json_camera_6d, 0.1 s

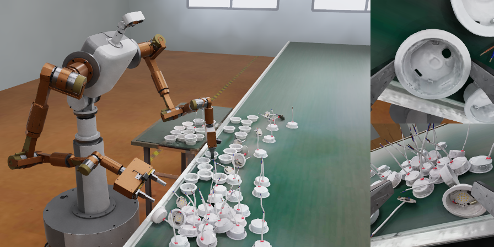R -108 262 1514, 87 46 -17, -43 55 -72, 84. L 138 156 2045, 8 94 34, 4 34 -94, 73. Camera 874, 0 -94 -34
{"right": {"position": [-0.108, 0.262, 1.514], "rotation": [0.233, -0.698, -0.677, -0.432, 0.549, -0.715], "gripper": 0.084}, "left": {"position": [0.138, 0.156, 2.045], "rotation": [0.996, -0.093, 0.007, 0.038, 0.337, -0.941], "gripper": 0.073}}

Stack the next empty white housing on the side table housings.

{"right": {"position": [-0.108, 0.262, 1.514], "rotation": [0.233, -0.699, -0.676, -0.432, 0.548, -0.716], "gripper": 0.084}, "left": {"position": [0.138, 0.156, 2.045], "rotation": [0.996, -0.094, 0.008, 0.039, 0.337, -0.941], "gripper": 0.067}}
